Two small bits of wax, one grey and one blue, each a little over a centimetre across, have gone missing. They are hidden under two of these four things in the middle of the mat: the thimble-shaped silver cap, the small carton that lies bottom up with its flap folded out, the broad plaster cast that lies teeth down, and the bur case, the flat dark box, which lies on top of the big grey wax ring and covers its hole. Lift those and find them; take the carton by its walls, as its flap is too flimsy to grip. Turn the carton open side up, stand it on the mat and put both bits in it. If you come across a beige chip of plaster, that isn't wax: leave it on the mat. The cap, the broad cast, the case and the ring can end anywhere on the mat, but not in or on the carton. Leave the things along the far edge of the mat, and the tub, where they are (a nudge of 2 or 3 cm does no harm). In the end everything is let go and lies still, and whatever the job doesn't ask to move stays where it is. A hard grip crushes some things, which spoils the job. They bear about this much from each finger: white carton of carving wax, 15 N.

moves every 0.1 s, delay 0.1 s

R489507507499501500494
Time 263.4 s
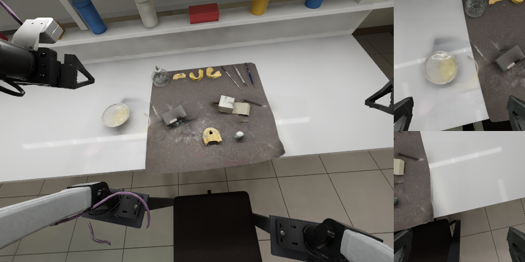C565 R596570294505590544599502486090 L420567319508588547599498486090

R478515514498501500494
R480515514
R480516516498504501500
R480517519499506500500
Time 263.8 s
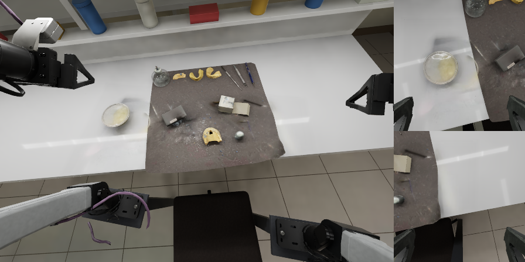C565 R589573297503591542599502489085 L420567319508588547599498486090

R473521522498506500500
R471524523498506500500
R474523525498507500500
R474523525498507500500
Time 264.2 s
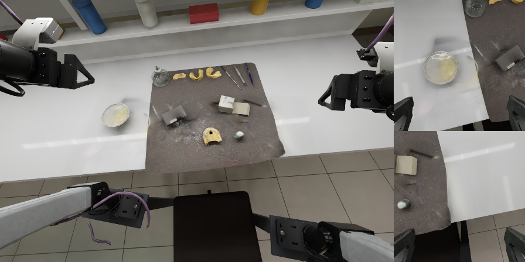C565 R580580303503592539599502488085 L420567319508588547599498486090

R483515518499507499500
R482515517499507499500
R480516518499506499500
R473521521498505499500
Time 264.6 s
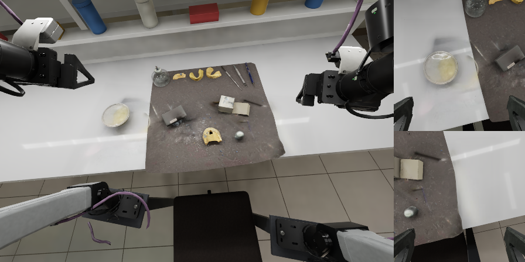C565 R572586309504593537599502484085 L420567319508588547599498486090

R481516517499505499500
R481513518500505500500
R480511520501506500500
R472516524500505499500
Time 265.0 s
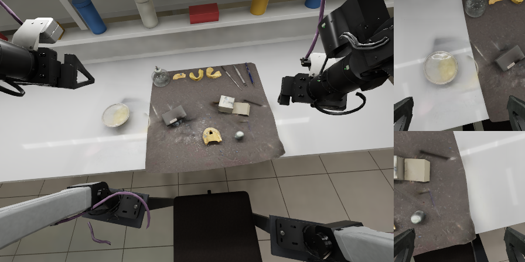C565 R564593313505594533598501482085 L420567319508588547599498486090

R479511520500504499500
R479511520501504499500
R478509521501505499500
R471513525501505499500
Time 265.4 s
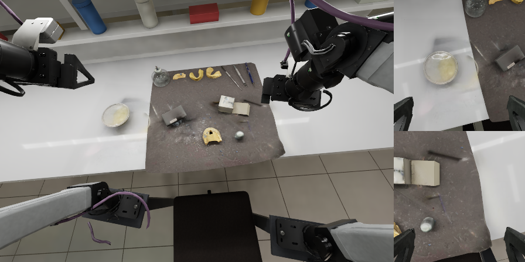C565 R556599319505595530598501480085 L420567319508588547599498486090

R478511519500504500500
R480513517500504499500
R479512519500505499500
R471515524500504499500
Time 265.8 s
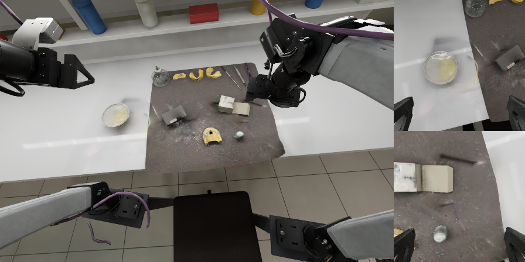C565 R549604324506596529598501478085 L420567319508588547599498486090

R477513518499503499500
R478515516498504499500
R478514517499504499500
R471517521498504499500
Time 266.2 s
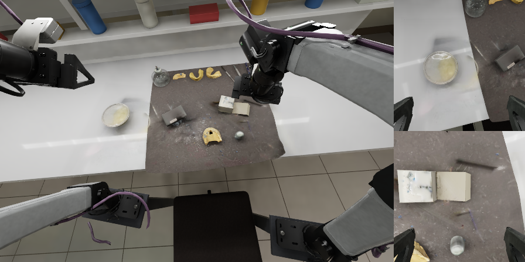C565 R540609331505596528597501476085 L420567319508588547599498486090

R479516512497503498500
R480517511496503498500
R483516509496504497500
R480516512497503498500
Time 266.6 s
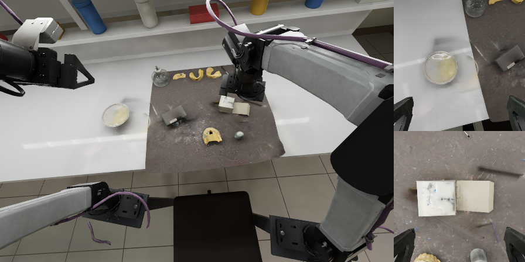C565 R532614337505596527597502475085 L420567319508588547599498486090

R481518508496503497500
R489514501496502497500
R495513499496502497500
R499513497497502497500
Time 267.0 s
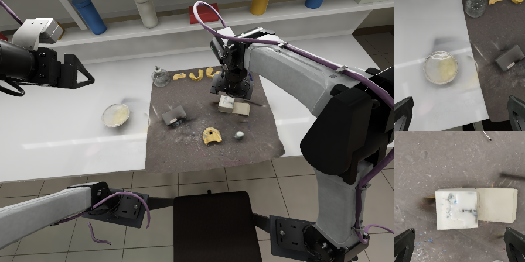C565 R525619342504596526596503473085 L420567319508588547599498486090

R499514499497502497500
R498515499498501497500
R497514500498501497500
R496512500
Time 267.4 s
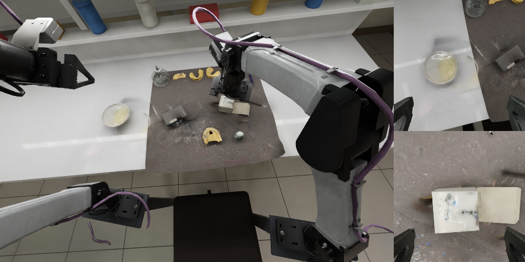C565 R525622342506597524596501472085 L420567319508588547599498486090

R496512500
R496512501
R497509501
R499507501
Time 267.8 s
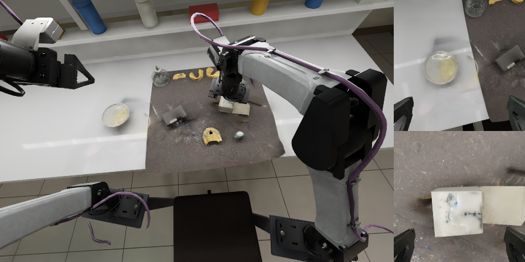C565 R524625341506597523596501472085 L420567319508588547599498486090

R499505500
R500504500
R500504499
R500505499
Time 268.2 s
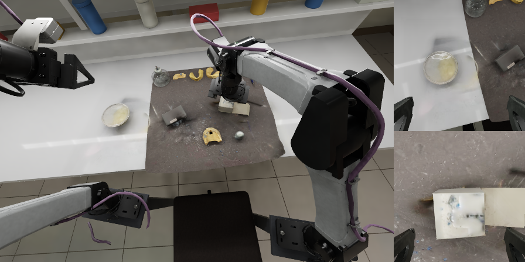C565 R524625342506597524596501472085 L420567319508588547599498486090

R500505499
R500505499
R500504499
R500504499
R500504499
R500502499
R501502500
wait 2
R500502499
R501502499
hold
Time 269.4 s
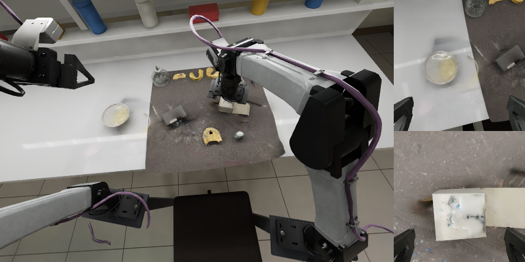C565 R524626342506597523596500472085 L420567319508588547599498486090

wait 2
R500510502
R500517503500499499500
R501521504
R501517502
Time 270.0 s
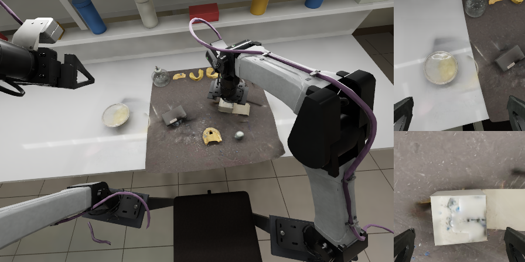C565 R523628343507597524596500472085 L420567319508588547599498486090

R502516501
R503516500
R504516499
R505517499
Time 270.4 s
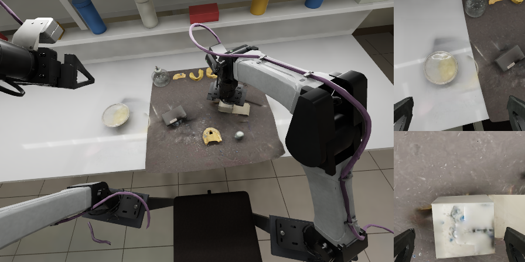C565 R523631344507597525596500472085 L420567319508588547599498486090

R504515499
R505515499
R505515498
R506515498
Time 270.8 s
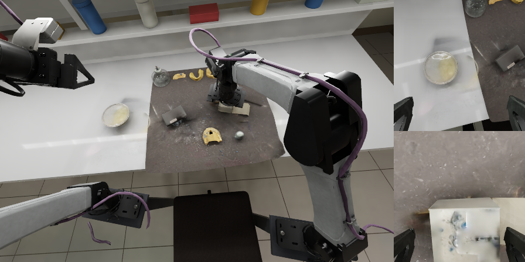C565 R523634344507597525596501472085 L420567319508588547599498486090

R506512498498498499500
R506510498
R505507497
R505507497
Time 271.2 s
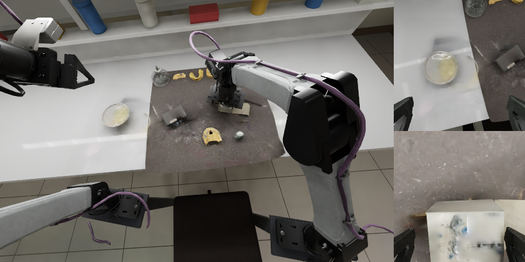C565 R523636344507597525596501472085 L420567319508588547599498486090

R505507496
R505507496497499499500
R505507496497499499500
R505506496
R505506497
R504505497
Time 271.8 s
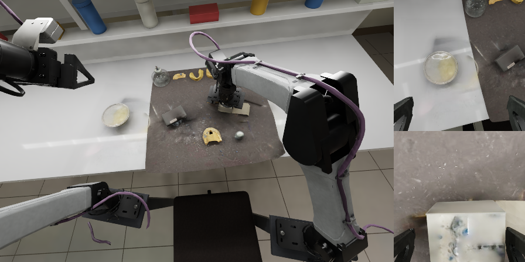C565 R523636344507597525596500472085 L420567319508588547599498486090

R504505498
R504505498
R504505498
R504504498
R504504498
R504504498
R504504498
R504504498
R504504498
R503504498
R503504498
R503504498
R503504498
R503504498
R503503498
R503504498499499499478
R503503498499499499478
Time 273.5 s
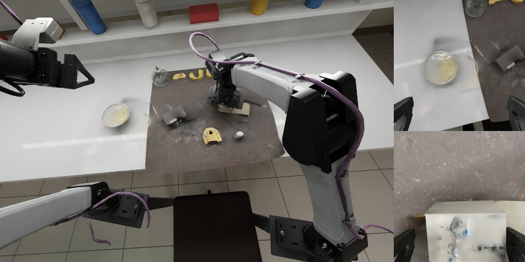C565 R523636344507597525596500473079 L420567319508588547599498486090

R503503498499500499489
R503504497
R503504497
R503503498
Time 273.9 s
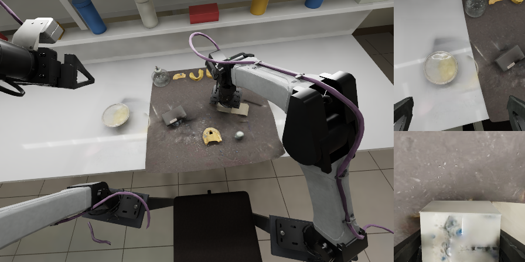C565 R523636344507597524596500473063 L420567319508588547599498486090

R504504497
R504504497
R503504497 L508503499502504497494
R503503498 L516505498504509494494
R503503498 L525508496507513491500
R503503498 L530506496509516489500
R503503498 L535504497512519487500
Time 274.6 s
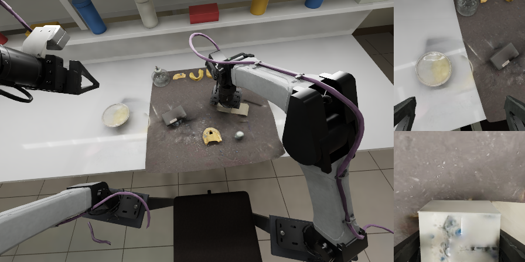C565 R523637344507597524596500473063 L424570318515586548598494480085

R503502498 L540503498513522486500
R503503498 L543504499514523485500
R503503498 L544503499514524484500
R503503498499500500494 L544502499514524484500
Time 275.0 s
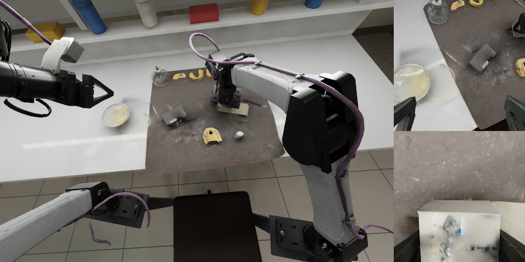C565 R523637344507597524596500473063 L433575315534579551591485462085

R503503498499500500494 L544500499515524484500
R503488498 L544500498515524484500
R503474497 L544499497516524483500
R502459498 L542498497515523483500
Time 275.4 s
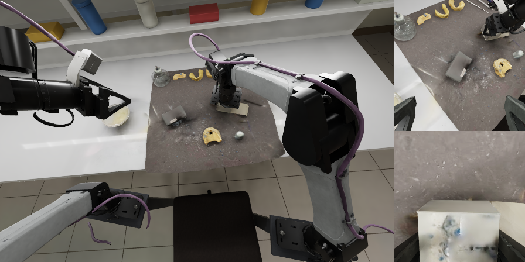C565 R523636344507597524596500473060 L445579314555568548578477442085

R502448498 L540497497515522484500
R503455496 L532493498513518487500
R502460486500499507500 L532493497514518486500
R500462479501499514500 L534494495514520485500
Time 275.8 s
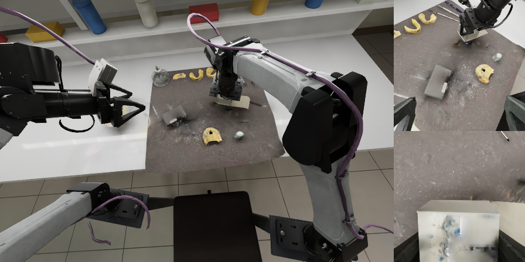C565 R522626345506597525596501473060 L455582313572555542563474427085

R497463474503498521500 L539499493514522484500
R491457482508499527500 L540499492515523483500
R486459487511499530500 L540498494515523483500
R482464489511498531500 L539498495515523482500
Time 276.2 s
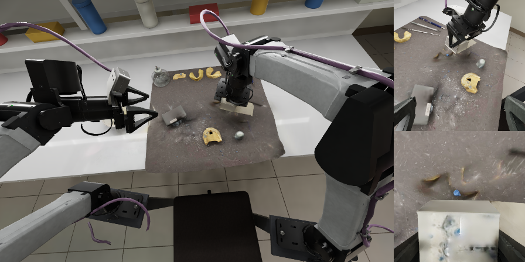C565 R524620335493597522596513474060 L465586311585542532545475414085

R480468489511498532500 L539496495515523482500
R480467489511498533500 L538496493515523482500
R480464489511499533500 L538495492516523482500
R480460490512499533500 L537494492516523482500
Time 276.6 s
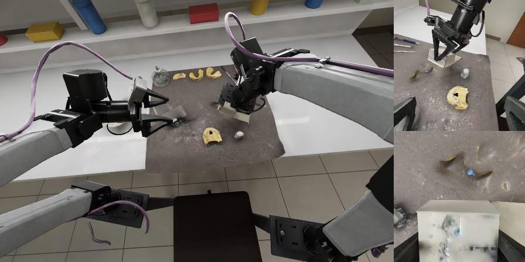C565 R522617328469591527589538475060 L477591309595526516522478405085

R479459490512498533500 L534493492516522482500
R480460488512498533500 L531492492516520482500
R481460488512498534500 L528491490515519483500
R481459487512498534500 L525491489515518485500
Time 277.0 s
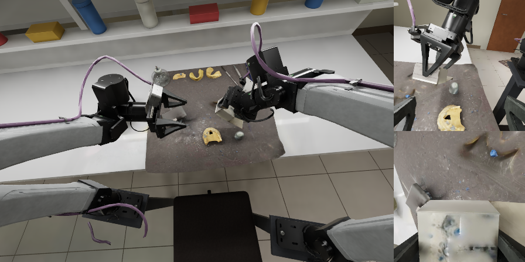C565 R519613321447579532576561477060 L488594308599511498500485401085

R481457487513497534500 L516487491512513489500
R482454487513497534500 L508485493510508492500
R483453487514497534500 L503484497508504494500
R484452486514497534500 L502490498505503497500
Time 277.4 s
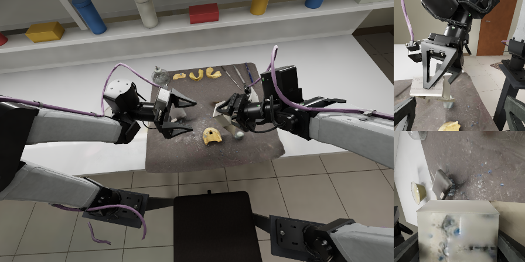C565 R515610315429560536557580479060 L493593306599502488488495401085

R484451485514497533500 L502495498502503498500
R486450485514497532500 L502498499
R488453490514497526500 L502498499
R489453491514496524500 L502499500
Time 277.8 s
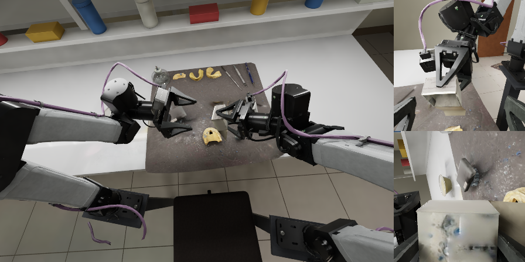C565 R513607310417539539534592481060 L493592306599501487487498401085

R491455491514496521500 L502499500
R491461488513496520500
R492467487511496516500
R492471487510496515500
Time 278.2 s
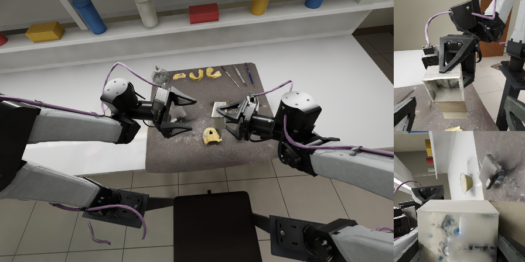C565 R511600308412522542518598488060 L493592306599500487487498401085

R493474487509496514500
R494477487508496513500
R494477486508496513500
R495477488508496510500
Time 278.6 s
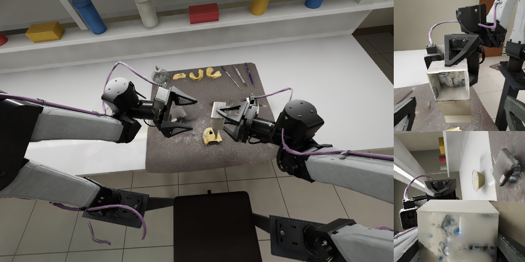C565 R510598306410512543508599491060 L493591306599500486486498401085

R496480490507496508500
R497482492507497506500
R497486492506497504500
R498488492505497503500
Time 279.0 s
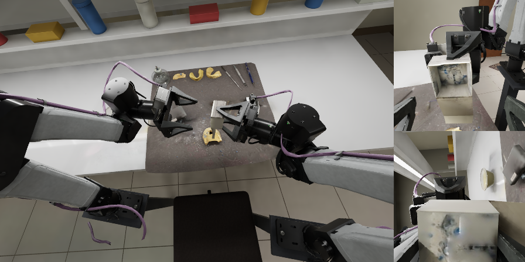C565 R509595306410505542503600493060 L493591306599500485485498401085

R498489492504497503500
R498490492504497503500
R498490492505497502500
R498490492505497502500
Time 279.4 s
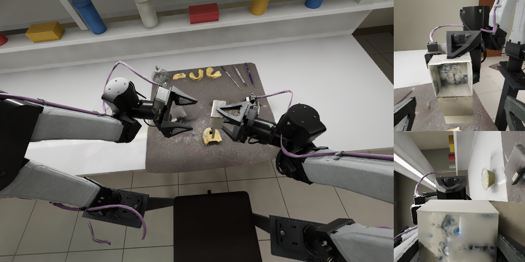C565 R509595306410505542502600493060 L493591306599500485485498401085

R498490492505497502500
R498490492505497502500
R498490492505497502500
R498491492505497502500
R498490492505497502500
R498491493504497502500
R498491494504497502500
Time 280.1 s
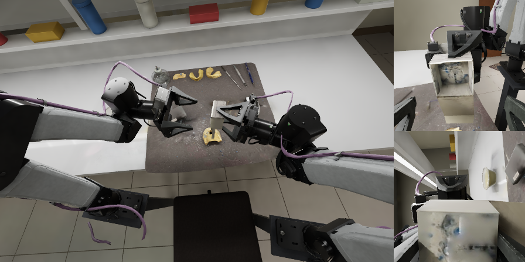C565 R509594305409504542502600494060 L493591306599500485485498401085

R498491494504497502500
R498492494504498502500
R498493494503498501500
R499493495503498501500
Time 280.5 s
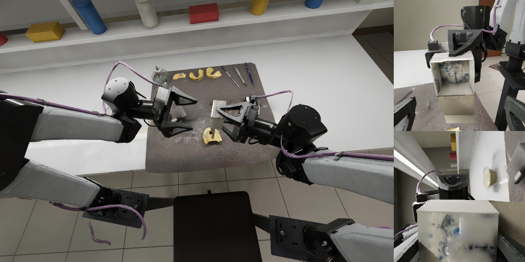C565 R509594305409503542501600495060 L493591306599500485485498401085

R499493495503498501500
R499493495503498501500
R499494495503498501500
R499493495503498501500
R499493495503498501500
R499494495503498501500
R499493495503498501500 L512502500
R499493495503498501500 L522504500
R499493495503498501500 L525504501
R499493495503498501500 L522503504
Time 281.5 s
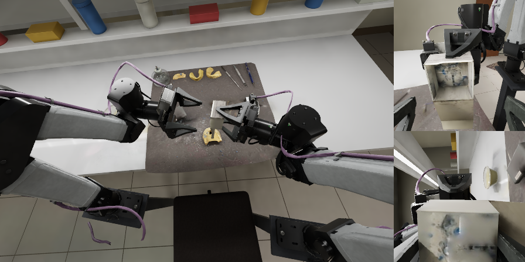C565 R509594305409503541501600495060 L497592304598500482482497402085

R499493495503498501500 L518501506501496500500
R499494496503498501500 L516500505501496500500
R500494496503499501500 L514500504501496500500
R500494497 L508502505500497500500
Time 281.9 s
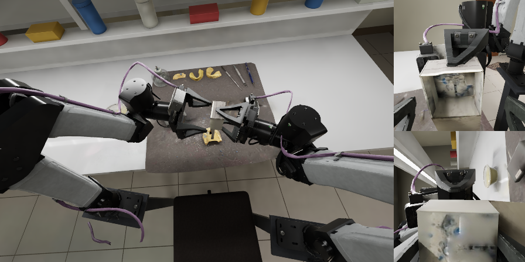C565 R509594304409503540501600495060 L504593304598500482482497402085

R500494498 L507502505500497500500
R500493499 L507502504
R500493499 L509500503
R499493499 L509499502
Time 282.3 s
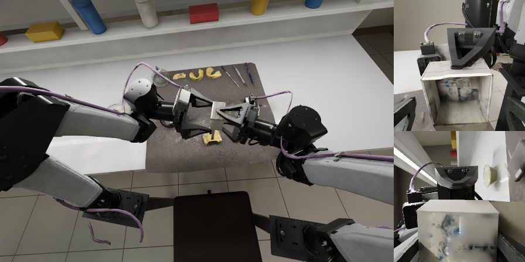C565 R509594304409503540501600495060 L506593305599501483483497401085

R499494499 L508499503
R500494499 L505500503501498500477
R500494499 L502501503500498500477
R500494499 L500501503500498500488
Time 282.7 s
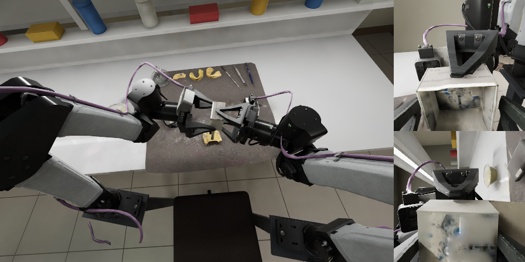C565 R509594304408503540501600495060 L509593304599500483483498401068

R500494499 L500501503
R500494499 L500501503
R500494499 L500501503
R500494499 L500500503500498500494
R500495499 L500500502500498500494
R500496499 L500500502
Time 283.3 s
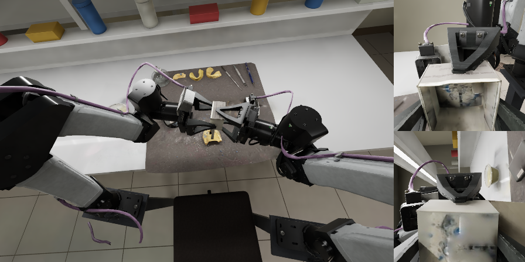C565 R509593304408502540501600496060 L509593304599500483484497401059

R500496499 L500500503
R500497500 L500500503
R499497500 L499500503
R499497500 L499500503
R500496500 L499500503
R500496500 L499500503
R499497500 L499500503
R499497500 L499500503
R499496500 L500500503
R500496500 L500500503
R500497500 L500500502
R499496500 L500500502
R499496500 L500500502
R499496500 L500500503
R499496500 L499500503
R499496500 L500500502
R499497500 L500500502
R499497500
R500497500 L500500502
R500497500 L500500502
R499497500 L500500502
R499497500 L499500503
R499497500 L499500503
R499497500 L500500502
R499497500
R500497500
R499497500 L500500502
R499497500 L500500502
R500497499501499501525 L499500502
R499497499501499501525 L499500502
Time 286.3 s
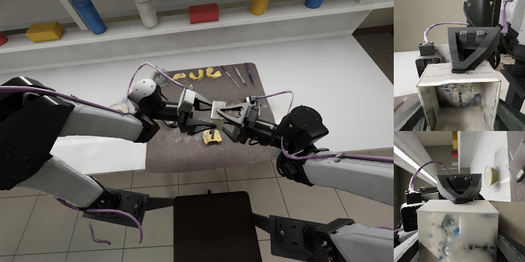C565 R509593304409502541501600497065 L509593305599500484484497401059

R500498500500500500514
L499500495
R501503502 L499500494500504500500
R501506502 L499500493500504500500
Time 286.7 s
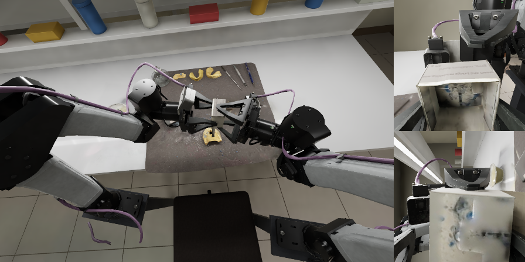C565 R508591303408500540500600500084 L509593306599500488488497401059

R516507501497501498500 L499500494500503500500
R531508499497501498500 L499500494500503500500
R531509498496501498500 L499500495500503500500
R527515500494500491500 L490503494500503505500
